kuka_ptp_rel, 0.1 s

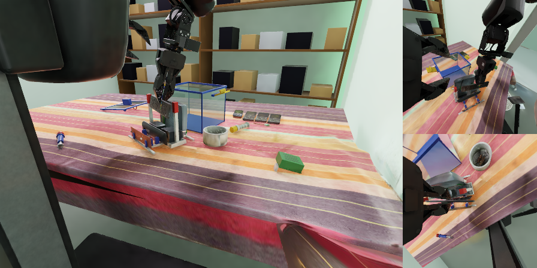R joints 70 -142 -57 -119 45 -46 27, 272 -66 160, -11 26 -96, -74 62 26, 8. L joints 54 111 47 -134 11 -3 -28, 370 47 315, 20 -71 -68, -47 54 -70, 64. Camera -361 -415 321, 88 28 -38, 31 -95 0

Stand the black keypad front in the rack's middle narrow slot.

R: PTP_REL {A1 3.33, A2 -2.68, A3 -1.47, A4 0.04, A5 0.13, A6 0.78, A7 5.79}
R: GRIP(0.0)
L: GRIP(64.1)
